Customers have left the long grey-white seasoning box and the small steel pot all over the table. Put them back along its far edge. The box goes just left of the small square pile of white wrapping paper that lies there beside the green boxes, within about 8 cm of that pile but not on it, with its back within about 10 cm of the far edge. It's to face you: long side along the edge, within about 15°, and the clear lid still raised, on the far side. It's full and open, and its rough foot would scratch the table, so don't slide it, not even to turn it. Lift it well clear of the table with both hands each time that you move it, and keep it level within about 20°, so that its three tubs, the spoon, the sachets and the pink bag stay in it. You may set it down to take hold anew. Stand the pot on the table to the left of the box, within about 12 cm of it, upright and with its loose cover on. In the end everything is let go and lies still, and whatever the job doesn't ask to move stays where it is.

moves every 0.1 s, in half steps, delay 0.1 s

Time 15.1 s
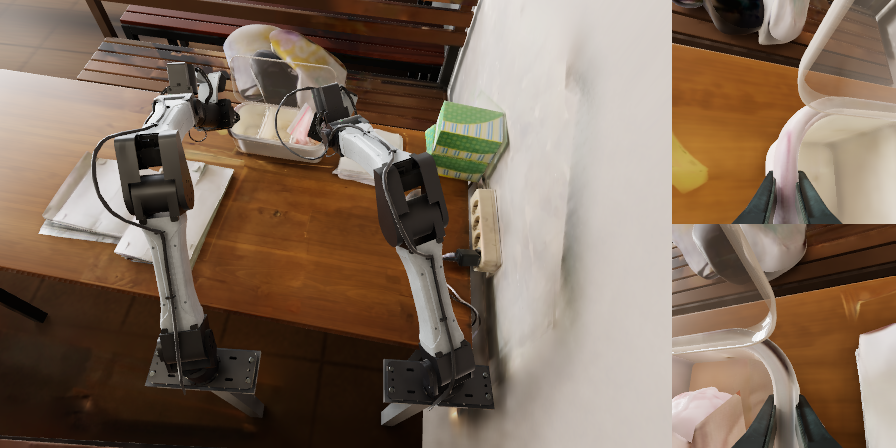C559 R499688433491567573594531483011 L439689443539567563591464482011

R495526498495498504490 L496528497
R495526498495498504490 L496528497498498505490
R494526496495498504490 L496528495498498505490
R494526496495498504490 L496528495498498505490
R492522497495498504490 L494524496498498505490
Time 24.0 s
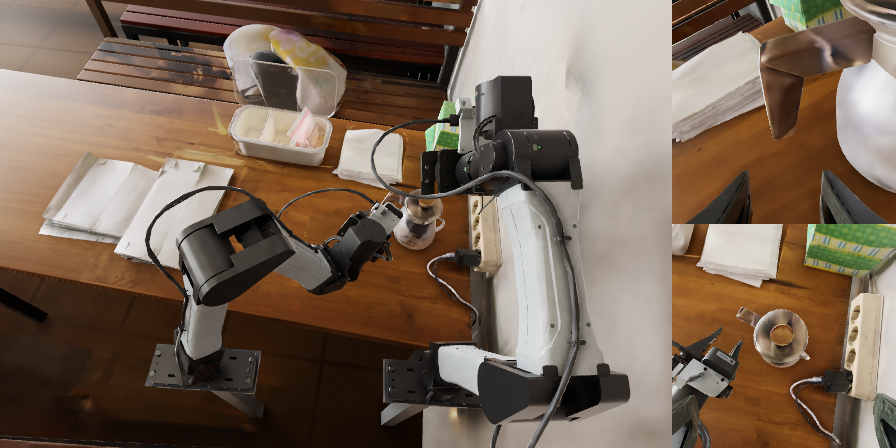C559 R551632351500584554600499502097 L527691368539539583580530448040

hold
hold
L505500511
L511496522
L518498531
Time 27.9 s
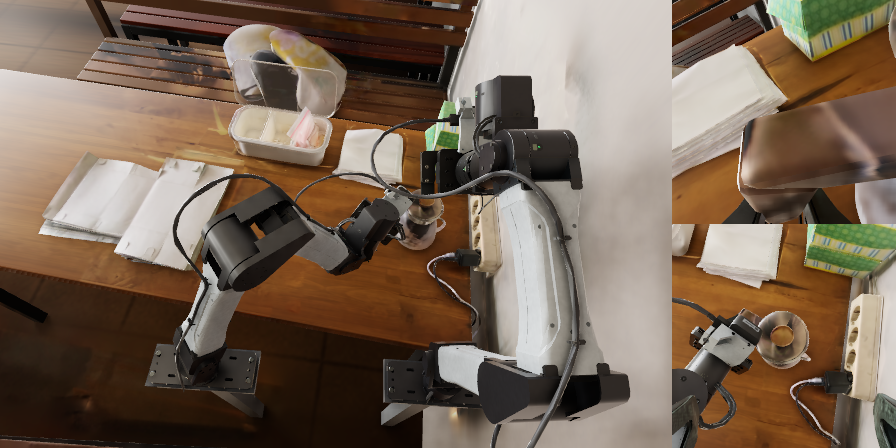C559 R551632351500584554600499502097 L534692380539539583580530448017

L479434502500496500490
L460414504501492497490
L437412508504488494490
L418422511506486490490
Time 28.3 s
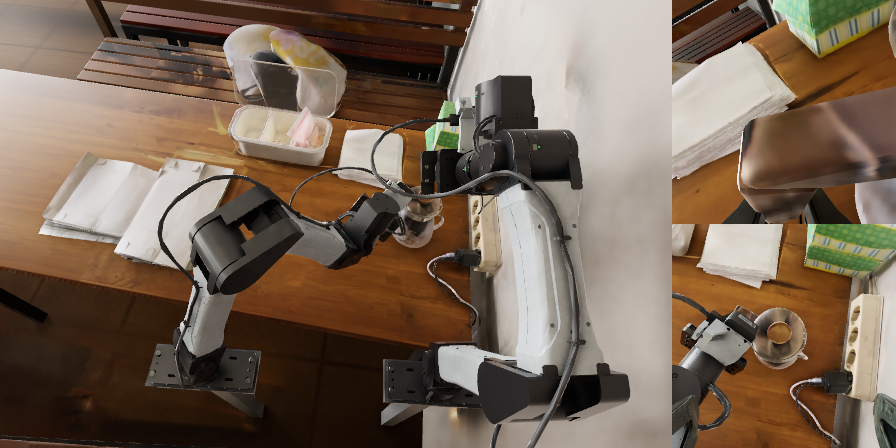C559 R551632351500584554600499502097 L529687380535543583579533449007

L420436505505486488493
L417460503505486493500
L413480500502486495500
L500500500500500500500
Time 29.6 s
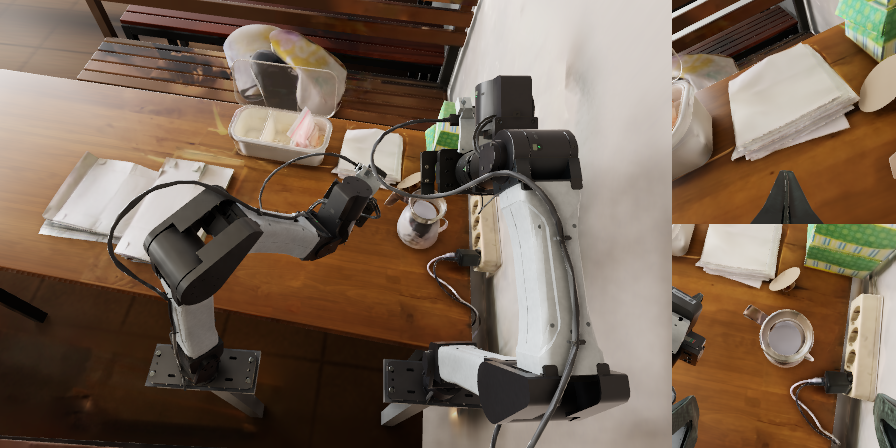C559 R551632351500584554600499502097 L516681384529541587584532457000

L522522449503512496520
L534520437504516494520
L534512446505514493515
L535508454506512490519
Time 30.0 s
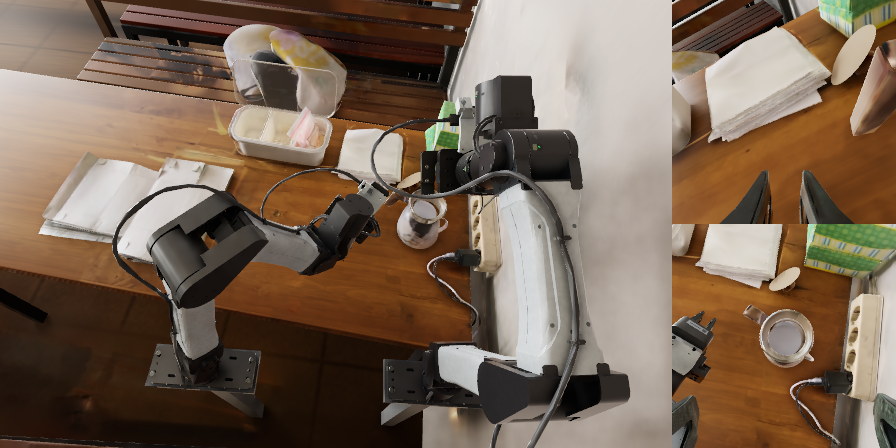C559 R551632351500584554600499502097 L519686375534543584580533450019

L533508464506510490518
L531512467505510491509
L526518472502508495500
L520518477502506495500
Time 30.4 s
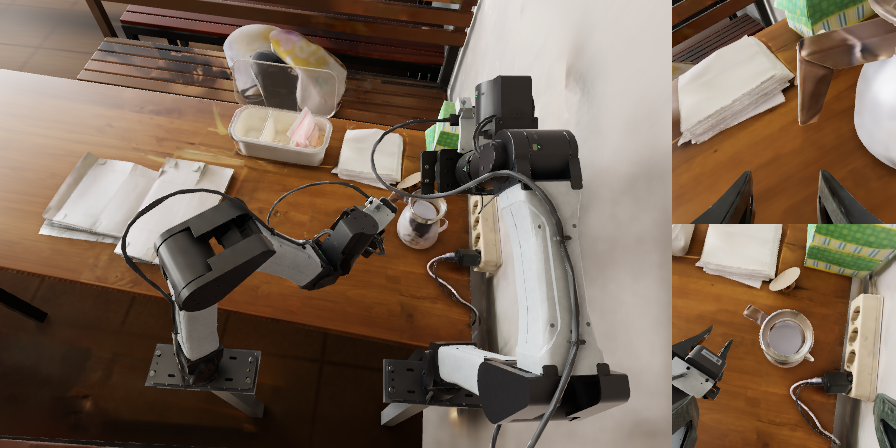C559 R551632351500584554600499502097 L524688368541540582578531445037

L520512490502504495500
L516512501
L516510510
L520504513
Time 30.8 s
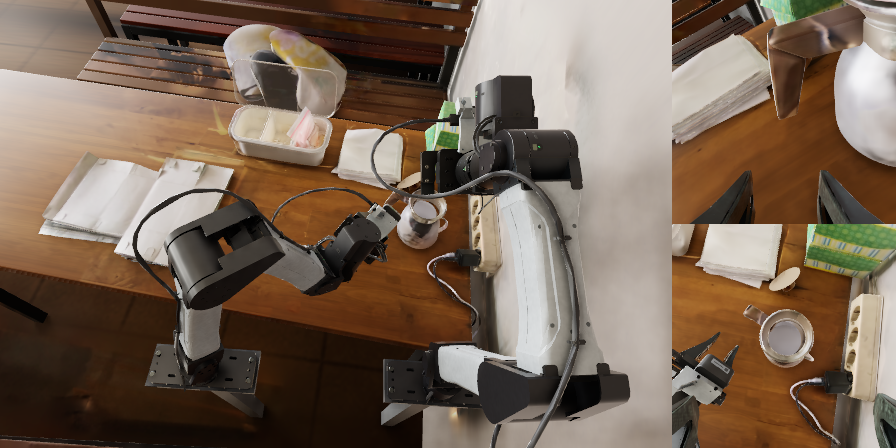C559 R551632351500584554600499502097 L526691366543540581576531444037

L523498515502502495500
L527492518503504492500
L522492514504502494500
L515494513
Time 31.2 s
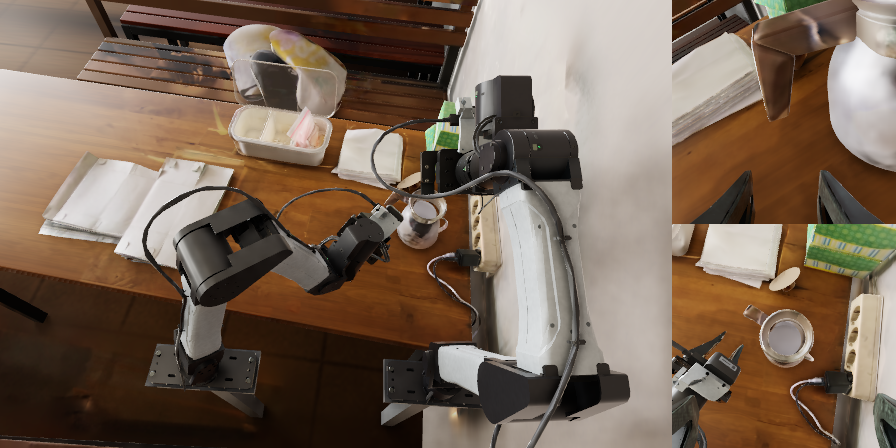C559 R551632351500584554600499502097 L528692367544541580576531442037

L510492511
L508490512
L510490511
L510490511
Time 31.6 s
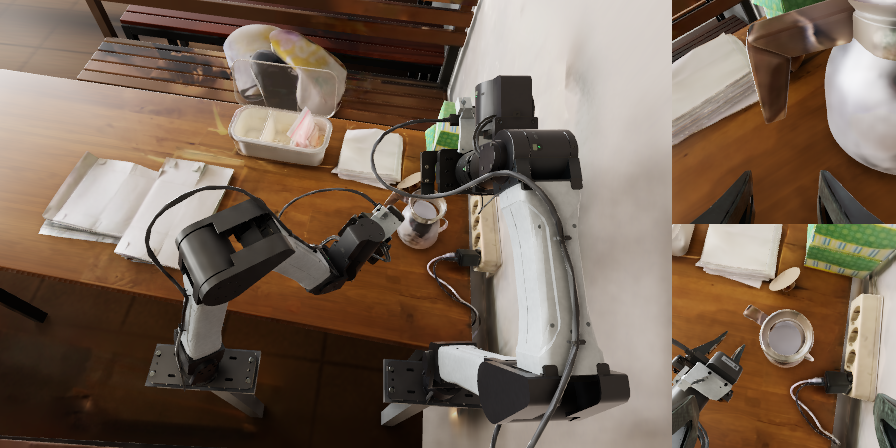C559 R551632351500584554600499502097 L528692367544541580576531442037

L507492510
L503496505
L500500504
L499500503
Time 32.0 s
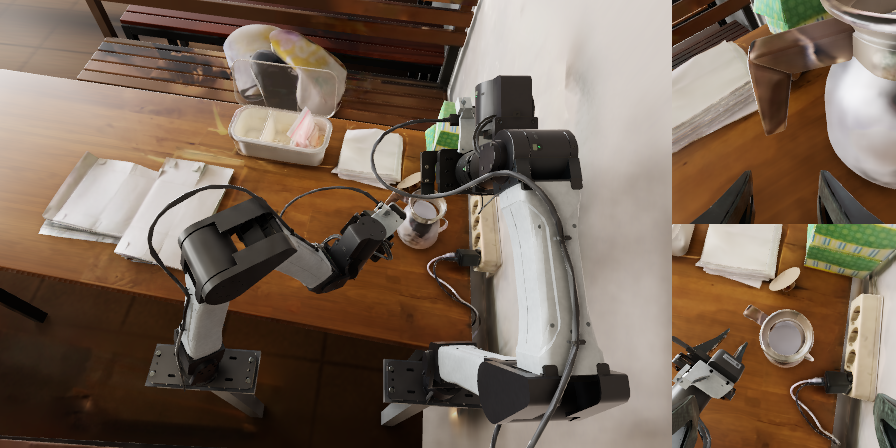C559 R551632351500584554600499502097 L530691368545539580576530443037

hold
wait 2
L503496514
L506490526
L514496533
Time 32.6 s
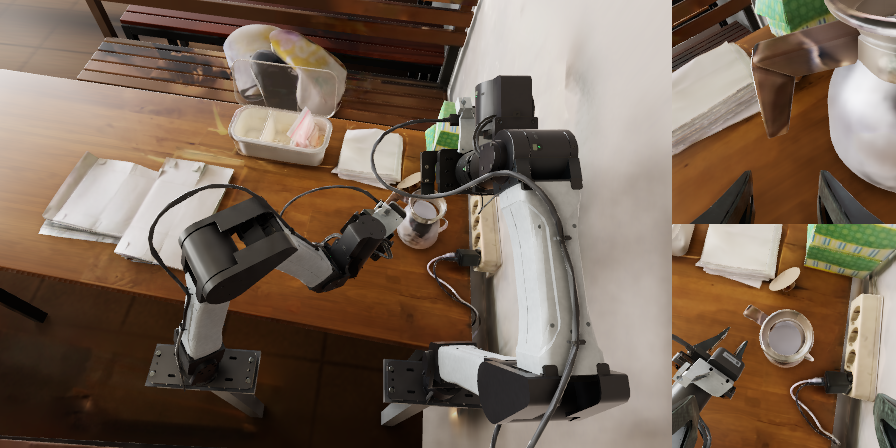C559 R551632351500584554600499502097 L530690371545537581577530444037

L519506531
L520522523494502505500
L517526516495502507500
L511522513495502507500
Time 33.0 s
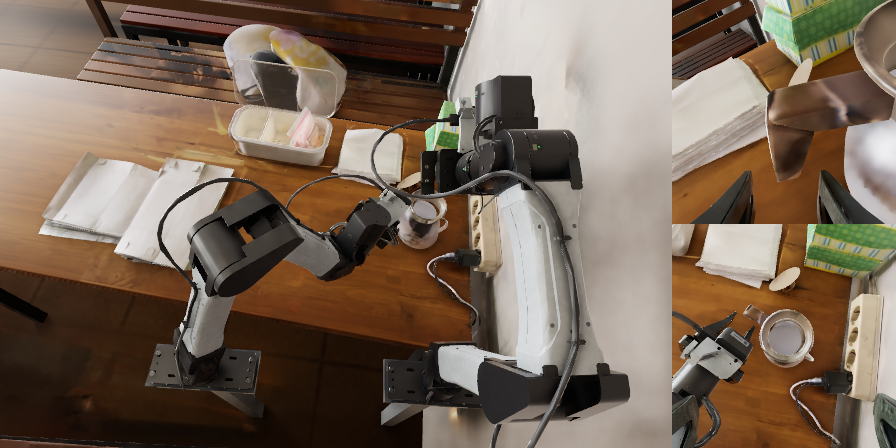C559 R551632351500584554600499502097 L534689376545536582578529444037

L509520509495502507500
L508518507495502504500
L509518509495502504500
L505518506495502504500
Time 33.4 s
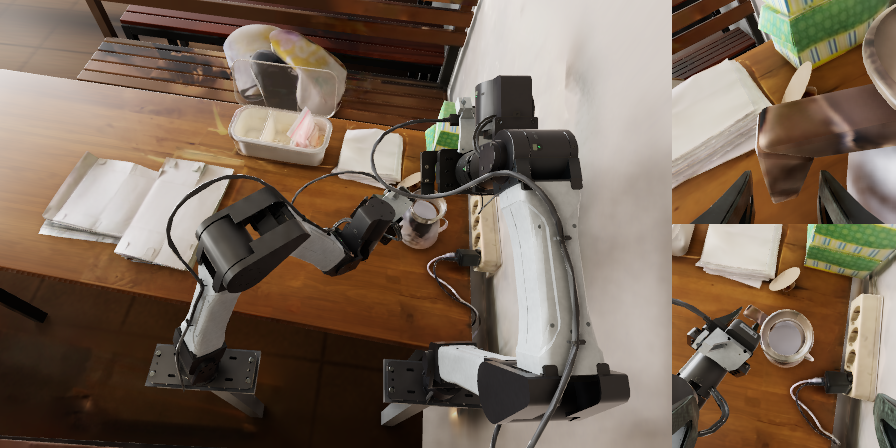C559 R551632351500584554600499502097 L535690378545537581577529444037

L505516506496502506500
L505516506496502506500
L504516503496502506500
L500516500495500504500
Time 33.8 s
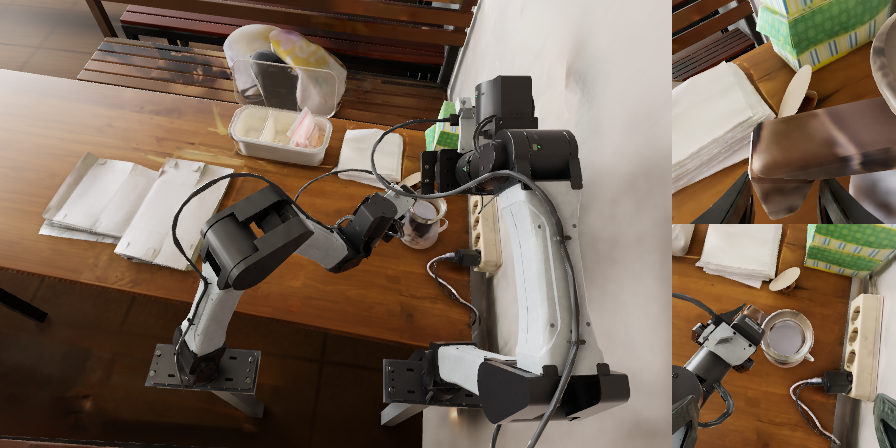C559 R551632351500584554600499502097 L537690380546536581577529444037

L498516496495500504500
L498514496495500504500
L498514496495500504500
L498514496495500504500
L498512496
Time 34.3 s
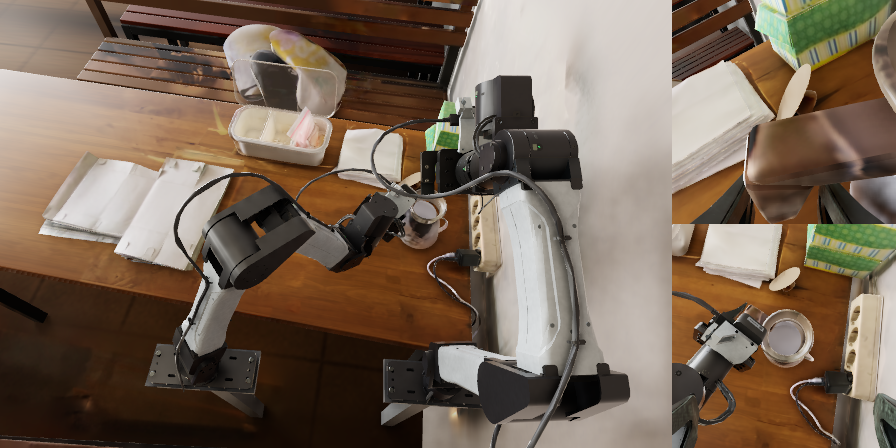C559 R551632351500584554600499502097 L537691380545537581577530443037

L498510496
L499504498
hold
hold
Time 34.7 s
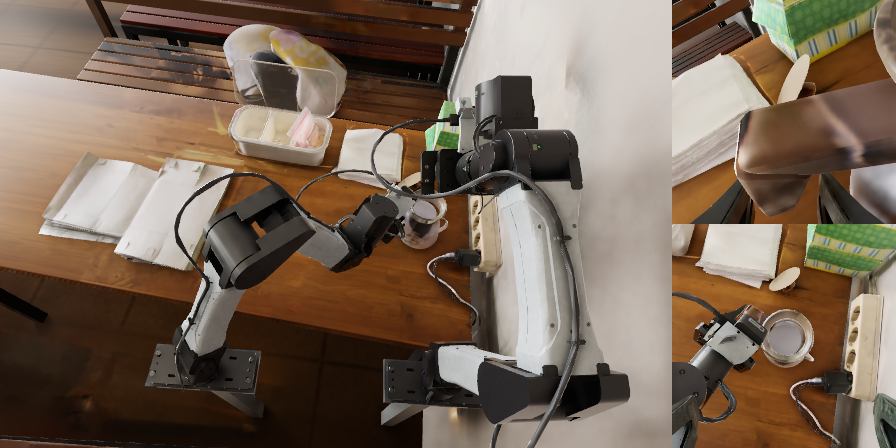C559 R551632351500584554600499502097 L537692380545539580576530443037

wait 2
L500498504
L501498511
L501498511501500497463
L498500510500498500463
L498500505500498500483
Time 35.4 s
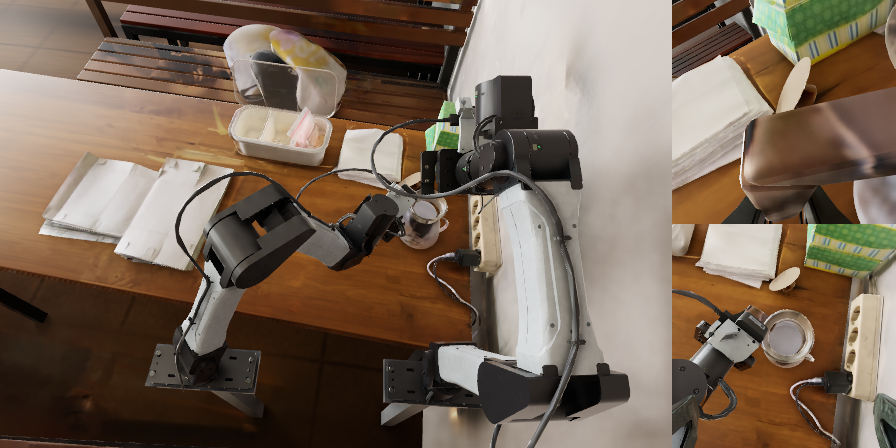C559 R551632351500584554600499502097 L537692381545539580576530443018

L497500504500498500483
L497500504500498500483
L497500504
L497500504
L496496502
L496490502
L496472502
L496456502
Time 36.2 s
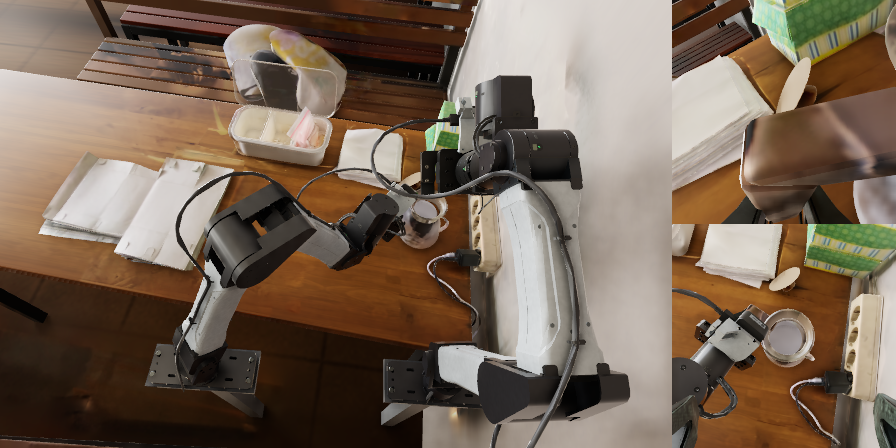C559 R551632351500584554600499502097 L537692381545539580576530443018

L477438502500496500490
L457422503502494499490
L433418508505488496490
L417424507506486495490
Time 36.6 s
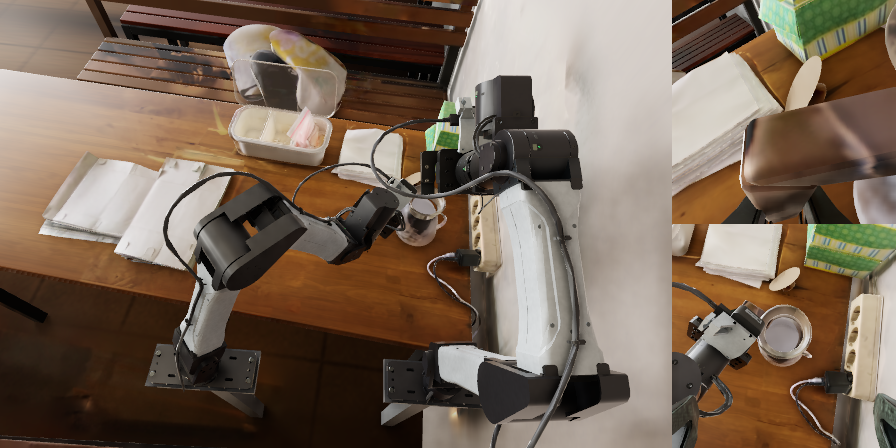C559 R551632351500584554600499502097 L534688382542542580577530444018

L419446504505486496490
L417462503505486496490
L412468503505484496490
L408466503506484495490
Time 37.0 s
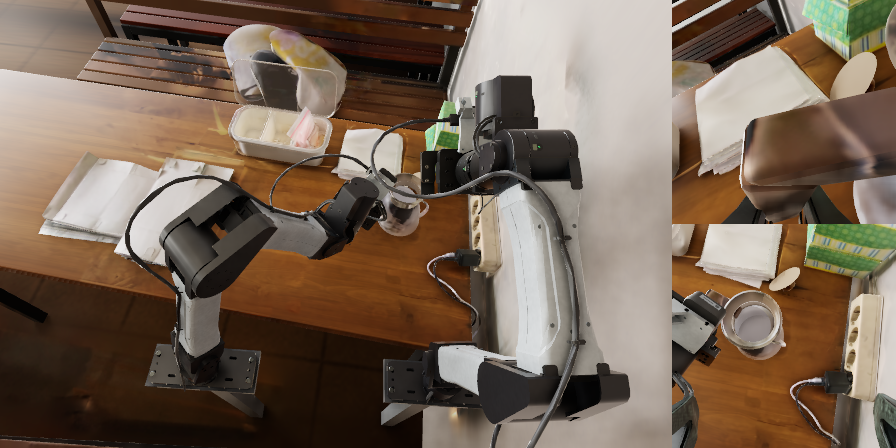C559 R551632351500584554600499502097 L519685383535544583581531450018

L407460505509484491490
L408456507511484490490
L410458508511484490490
L415456508513486489490
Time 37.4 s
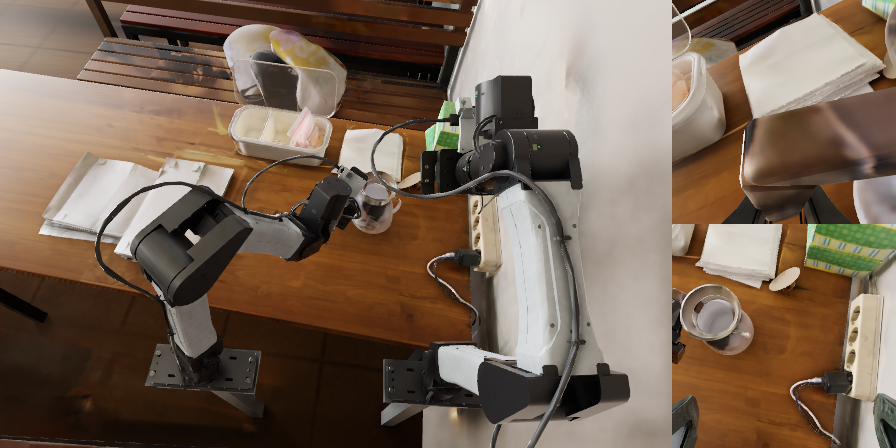C559 R551632351500584554600499502097 L505685384527545585584532457018

L419454506513488489490
L420456505513488489490
L421456507514490491490
L421458507514490491490
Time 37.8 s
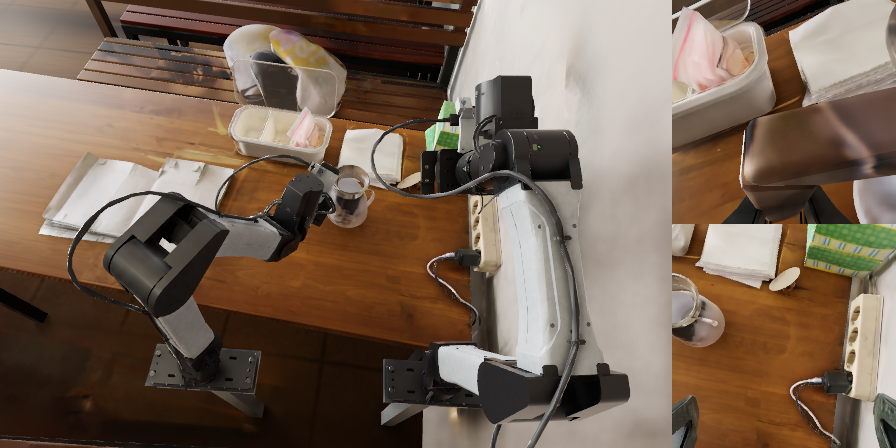C559 R551632351500584554600499502097 L490684386518545587589531466018

L421462507514490493490
L421462507514492493490
L421462507514492493490
L423460506514492493490
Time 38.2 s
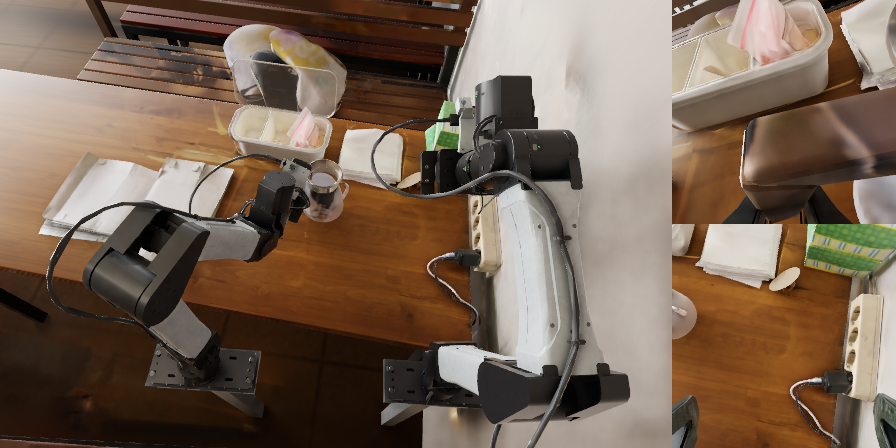C559 R551632351500584554600499502097 L474684388510545589592531474018

L426460507515494495490
L427460509515494495490
L427464509515494495490
L427464511514494497490
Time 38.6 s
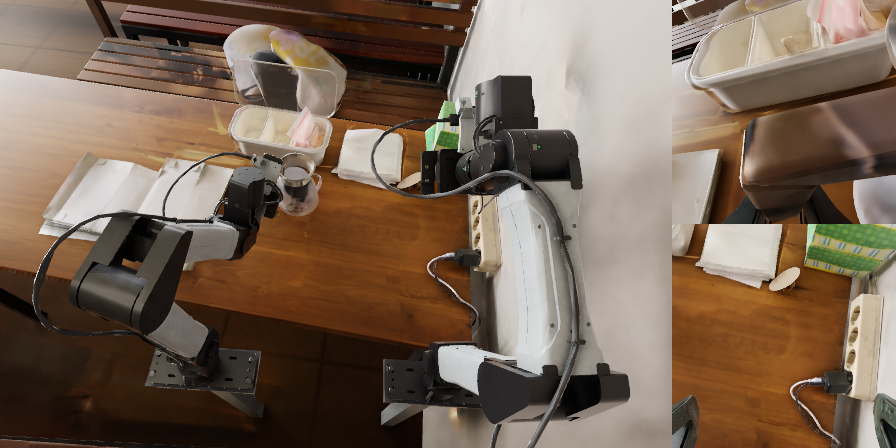C559 R551632351500584554600499502097 L459684389502545589594530483018

L427464511514496497490
L428462513514496497490
L428462513517496498490
L430462516517496498490
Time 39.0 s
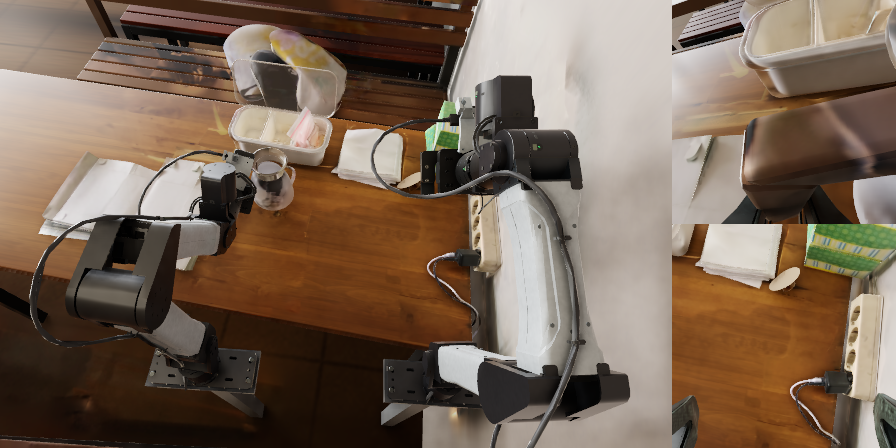C559 R551632351500584554600499502097 L444684391494546589595529491018

L432462520517498498490
L432464524515496499490
L433466531514498502490
L433462537514498502490
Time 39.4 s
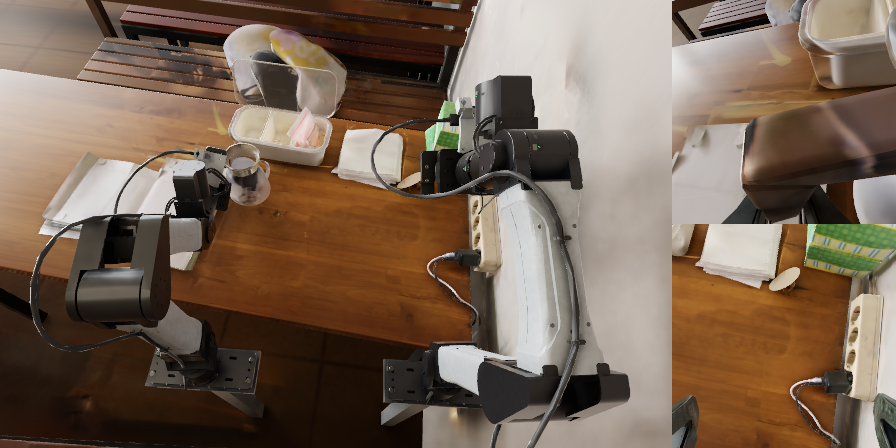C559 R551632351500584554600499502097 L429684392488545588596528499018

L432458542517498503490
L432458544517498503490
L432460544515498504490
L435462549515498504490
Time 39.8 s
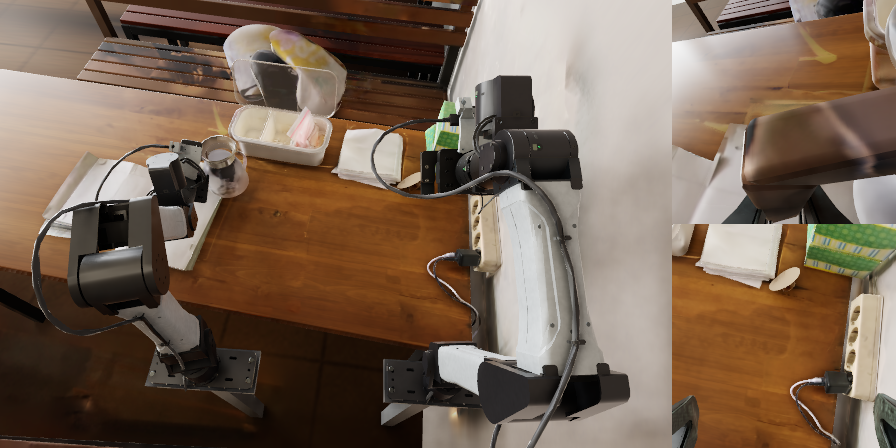C559 R551632351500584554600499502097 L416684397482545587596528505018

L435462554513496505490
L436464556513496505490
L439466563512496505490
L443470566511496504490
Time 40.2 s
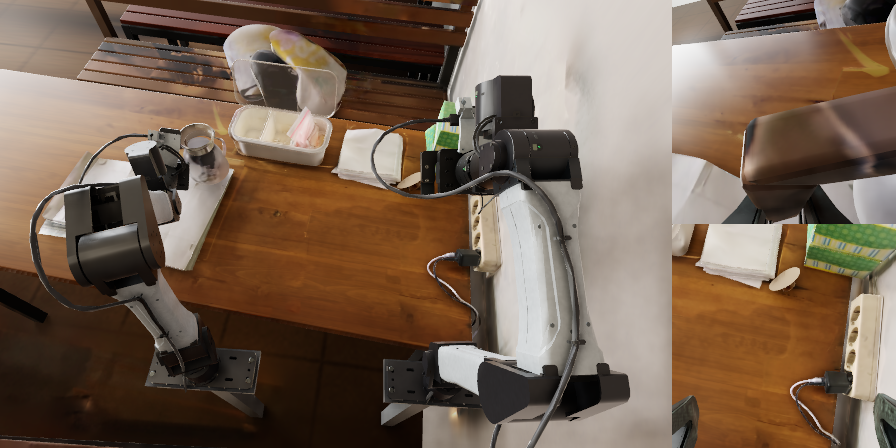C559 R551632351500584554600499502097 L403683404476543587595528512018

L447474568508496503490
L456476575508496503490
L463478580505494502490
L469480582505492502490
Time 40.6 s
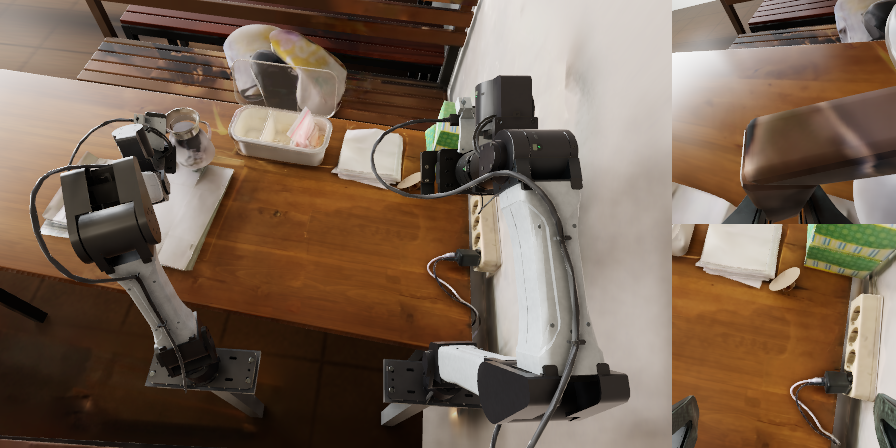C559 R551632351500584554600499502097 L394682416473542587594528516018

L480484583505492502490
L493488586505492502490
L501492589504490500490
L515496591504492500490
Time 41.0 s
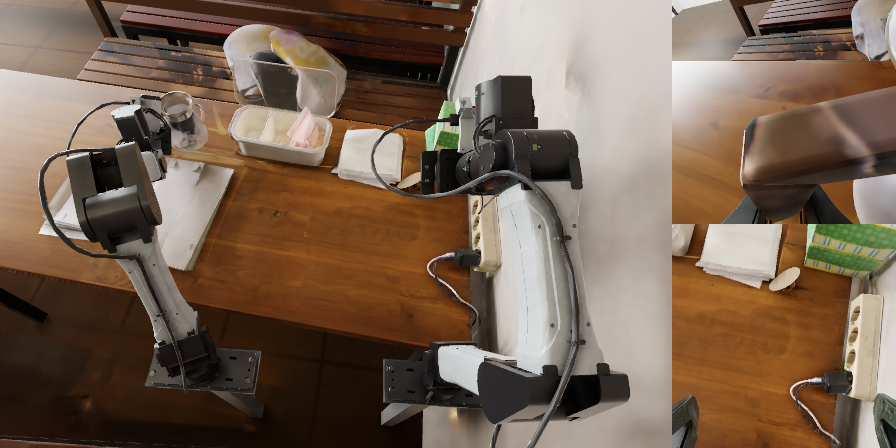C559 R551632351500584554600499502097 L388683429468541585593529521018

L521498583504492500490
L519500571504494500490
L516502550504494500490
L512506534504496500490
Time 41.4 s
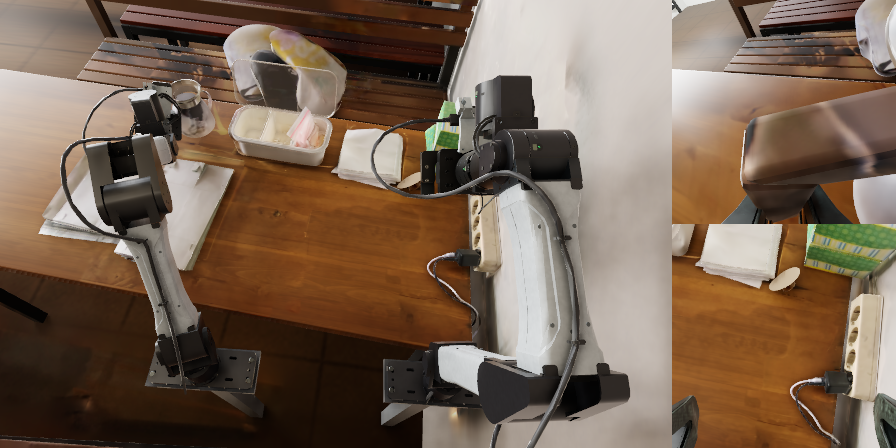C559 R551632351500584554600499502097 L390686442466541584593530523018

L510508520504496500490
L510506515507498501490
L511498513509500500490
L513490514512502501490
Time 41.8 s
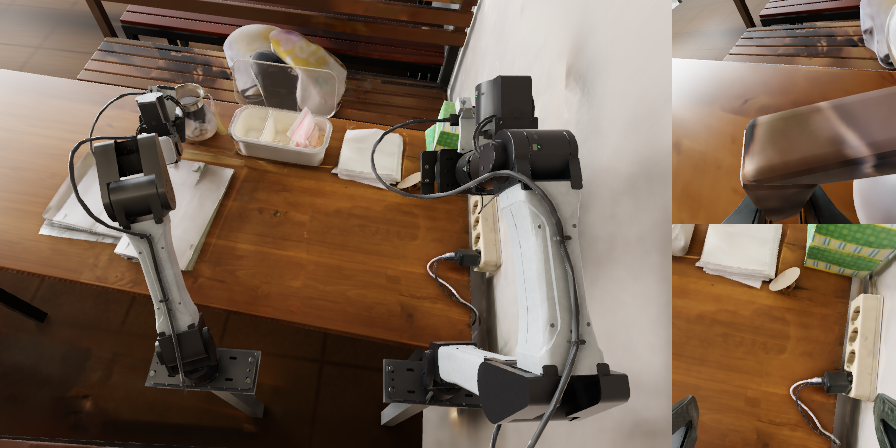C559 R551632351500584554600499502097 L390692444464544582592530524018

L513488514512502501490
L513494514510502502490
L513498514510502502490
L514504511508502503490
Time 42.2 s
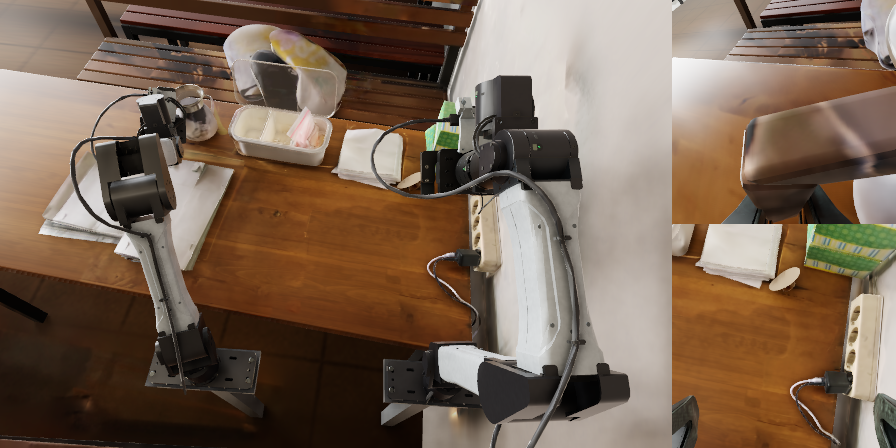C559 R551632351500584554600499502097 L389692444464543583592529525018

L515506508507502501490
L514504506
L516504506
L515504504
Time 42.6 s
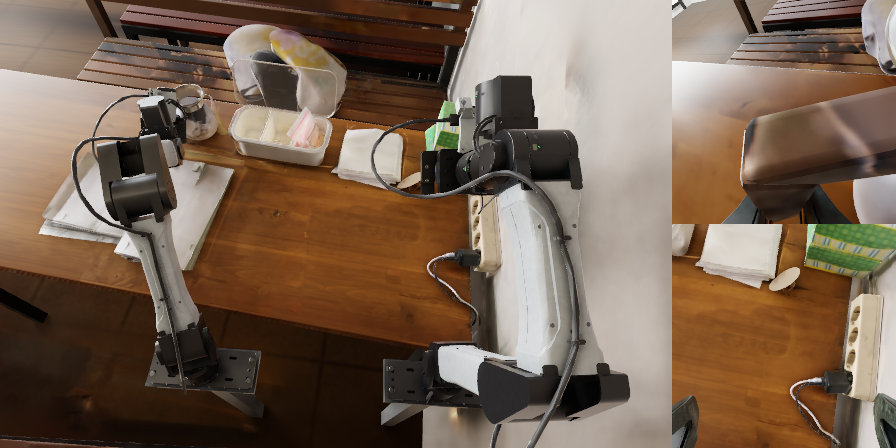C559 R551632351500584554600499502097 L389693445464541584592529526018

L515504504
L515504504
L515504504
L512504503
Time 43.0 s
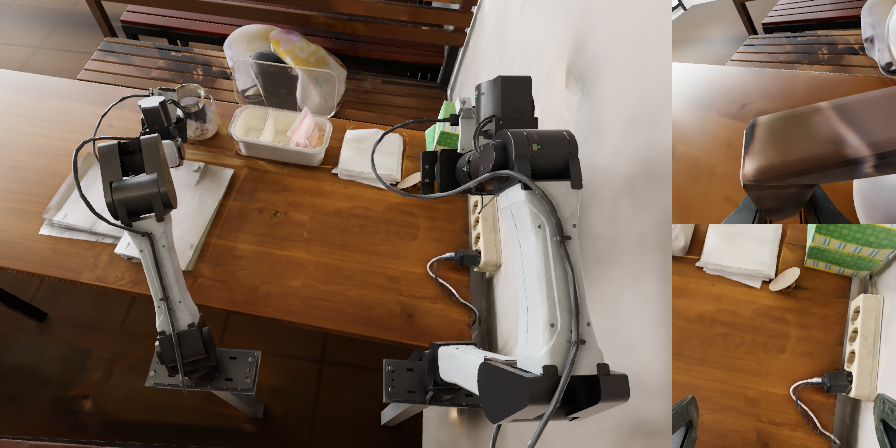C559 R551632351500584554600499502097 L390693445464540584592529526018

L508504498
L501504497
L498504496
L498504496
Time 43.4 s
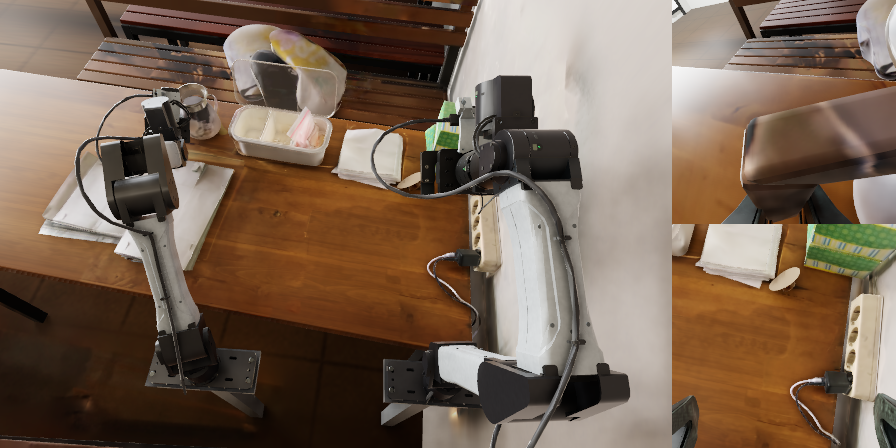C559 R551632351500584554600499502097 L391693446464539585592529526018

L498504496
L498504496
L498504496
L498504496
L499504498
L501504497
L501504497
L499504498
L499504498
L501504497
hold
L501504497
L501504497
L501504497
L501504497498500501521
L499504498498500501521
L499502498498500501518
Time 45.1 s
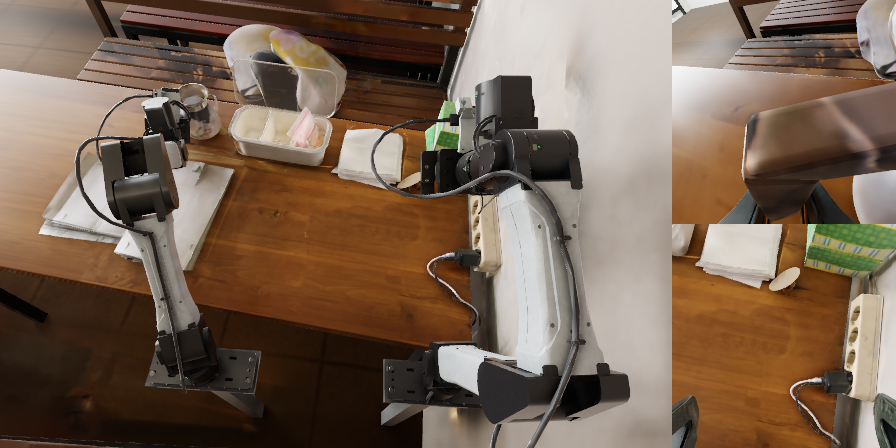C559 R551632351500584554600499502097 L391694445465540585592529525028

L498486505
L498478510508500503500
L498478510508500503500
R501520515502494499500 L498472505508500503500
R504542531505486497500 L499468503508500503500
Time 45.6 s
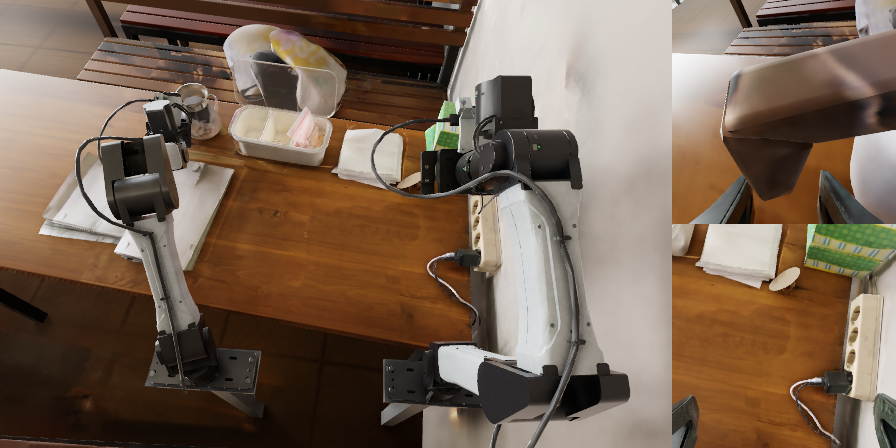C559 R552633351500584554600499503097 L392696444465543583593529524037

R507562546507480496500 L505458488505500502500
R504562554512476497500 L510448475505500502500
R501552562519472498500 L519432453505500502500
R498550568521470497500 L526410443511500504500
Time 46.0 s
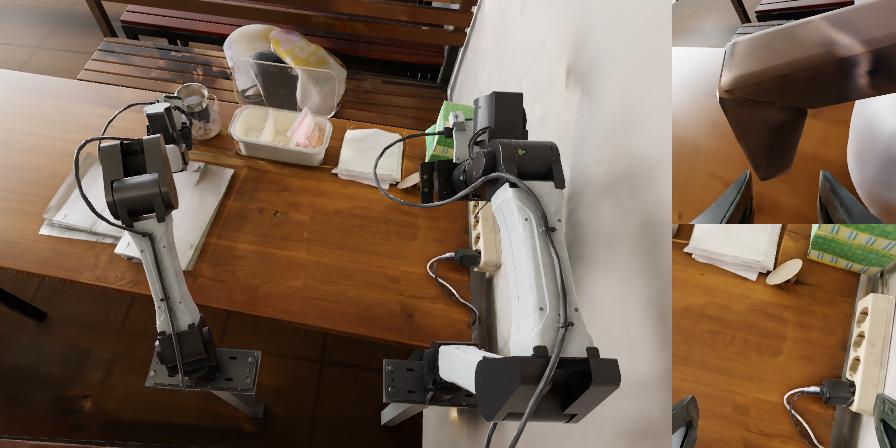C559 R554644356497585552600498509097 L393697441465545582593529524037

R496532555519474498500 L522412458512500503500
R496532555516476497500 L530414461516506501500
R496538555516476497500 L536424456515512499500
R499546552514476497500 L542436444512516497500
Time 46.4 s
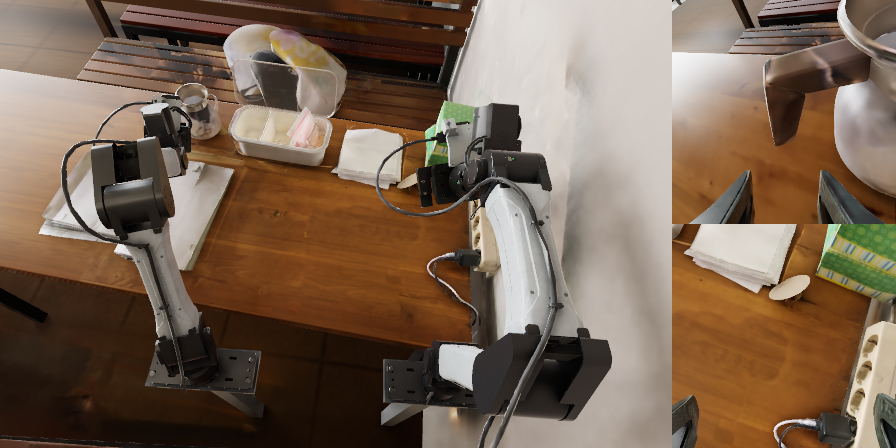C559 R554653363492582557598495520097 L396688431465543583593529524037

R499558556512474497496 L552432448515526495500
R498558561516472497500 L561428452521536492500
R497544553514476497500 L552438466519534493500
R497542548514478497500 L555444462519538493500
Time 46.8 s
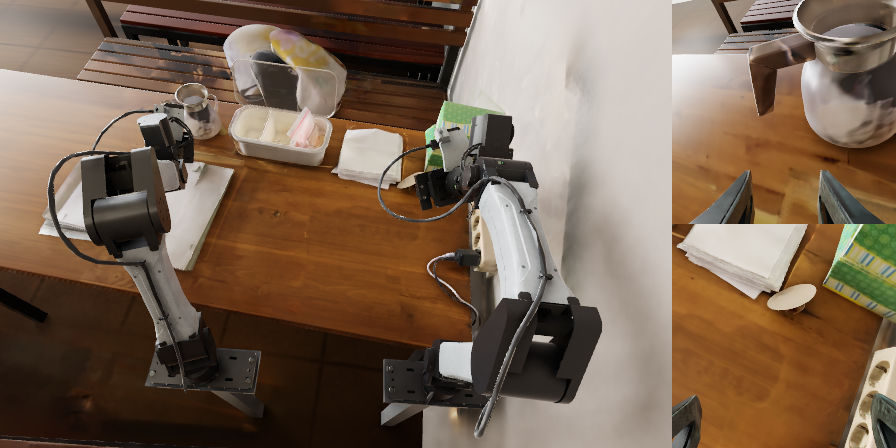C559 R555662369488581558596493528094 L404684422476543587596525515037

R497540553517478498500 L554446456519538493500
R496540546515478499500 L550450451518536491500
R496548546513478498500 L556444450519538493500
R494546547514478497500 L560440449521540492500
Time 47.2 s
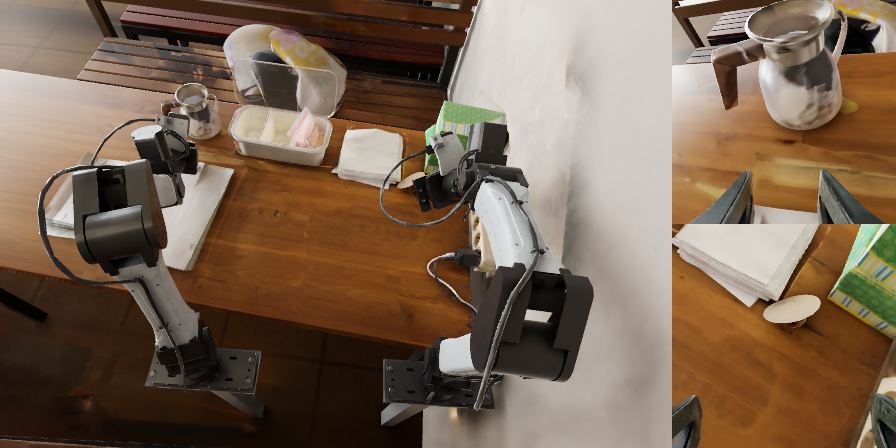C559 R556670375485579560593491536094 L411682415492540591598520500037

R493542546514480497500 L559446447519538493500
R493548546514478497500 L561448443520540490507
R495550549514476497500 L564450440520542490507
R495544545514478497500 L558456445518538491500
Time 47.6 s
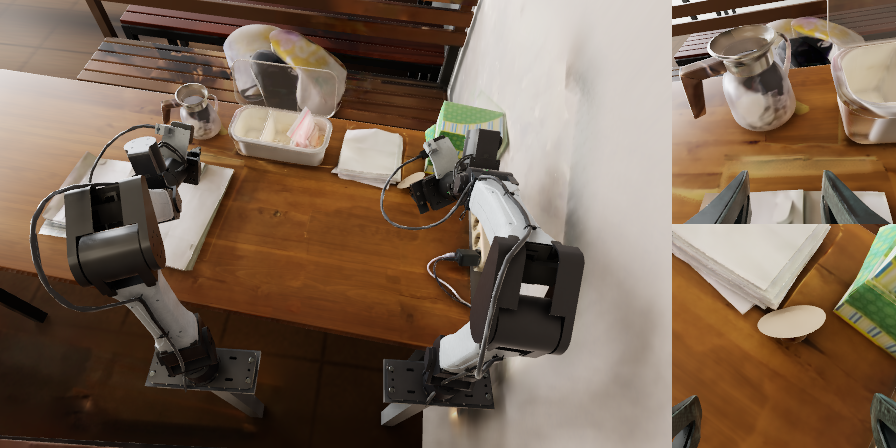C559 R556678381481577561589488543094 L419678406509535593598515485042

R491548546514478497500 L561456443518540491500
R485550547516478497500 L567454441520542490500
R485544543515480499500 L560460444516538492500
R484540535511484499500 L562458441518540491500
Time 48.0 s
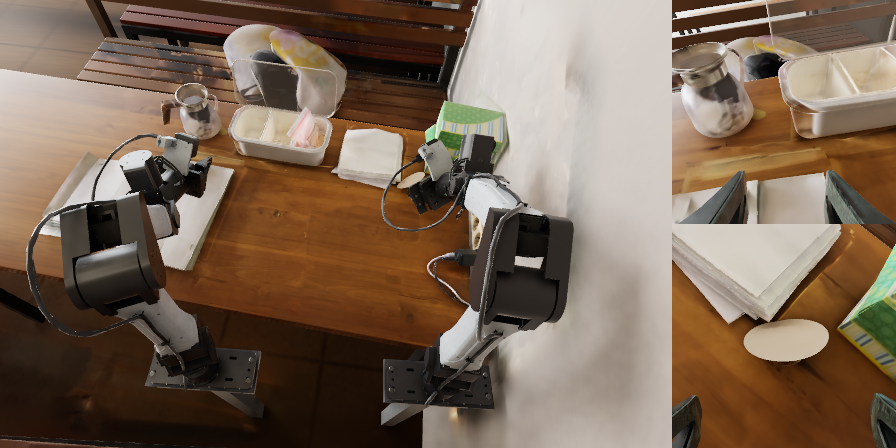C559 R556688389477574563585484551094 L429674396529529591594510467044

R482528531509488500500 L565456437518542491500
R482518527509490500500 L558462441516538492500
R485512519507492501500 L561462437516540492500
R486502513505492502500 L563462434518542491500
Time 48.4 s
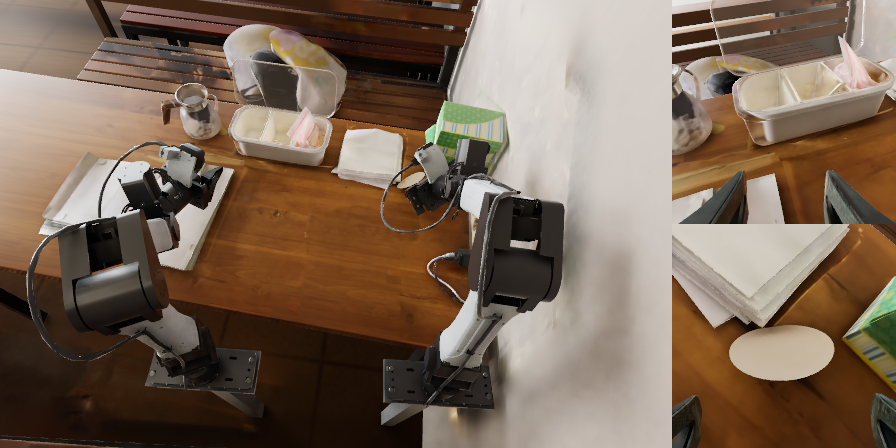C559 R556692392476573564584482552094 L436671389543523587589508455044

R485498510504492503500 L557468439516538492500
R485500505504494503500 L553468441514536493500
R485500505502494504500 L545468447514534493500
R485500505502494504500 L542470449513530494500
